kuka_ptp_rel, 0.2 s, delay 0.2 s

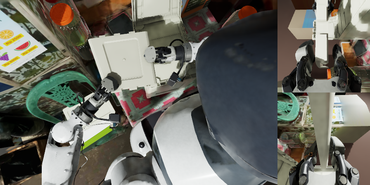R joints -56 -34 44 -129 -123 -10 -14, 348 16 452, 31 95 0, 0 0 100, 26. L joints 137 -17 -121 -126 112 16 42, 310 174 450, 35 -94 -1, -1 1 -100, 45. Camera 128 160 1072, 17 -9 -98, -45 -89 0

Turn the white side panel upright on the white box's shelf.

R: PTP_REL {A1 0.10, A2 -0.06, A3 0.04, A4 0.07, A5 0.11, A6 -0.12, A7 -0.07}
R: GRIP(0.0)
L: PTP_REL {A1 -0.01, A2 0.22, A3 0.31, A4 0.07, A5 -0.31, A6 0.26, A7 -0.14}
L: GRIP(0.5)
